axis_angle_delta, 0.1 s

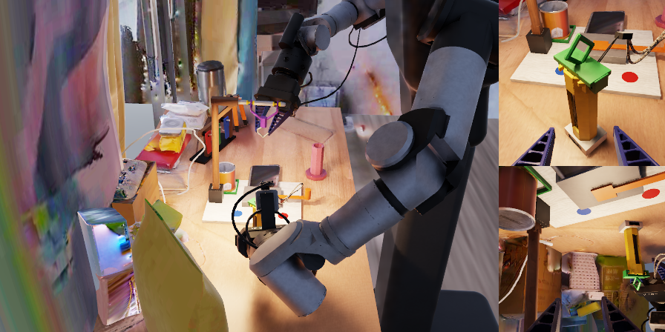R 350 -64 170, 33 67 -67, -90 44 0, 33. L 338 226 82, 18 -93 -32, -98 -19 0, 49. Camera 296 1116 759, 7 -86 -51, -100 -7 0

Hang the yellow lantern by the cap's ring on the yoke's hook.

right position: 0.0 0.0 0.0; rotation: 0.43 0.58 0.69 0.1; gripper: 3.4
left position: 0.4 -1.9 -0.4; rotation: -0.95 -0.15 -0.26 2.3; gripper: 4.9
